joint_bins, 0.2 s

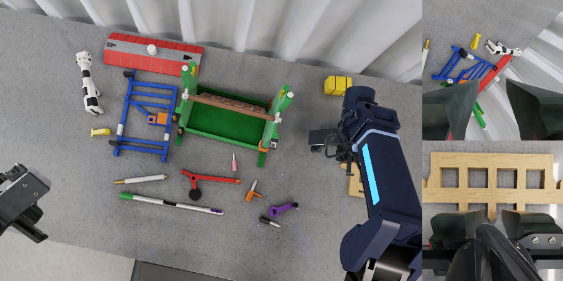R joints -4 164 133 -58 22 -95, 515 -362 23, -1 -38 -93, -100 -1 1, 29. L joints 12 60 37 -26 0 57, 289 316 258, 64 13 -76, 51 66 55, 34. Camera 311 -16 768, 21 3 -98, 18 -98 1

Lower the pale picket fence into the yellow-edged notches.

127 131 129 131 128 127 88 128 128 128 128 128 128 100
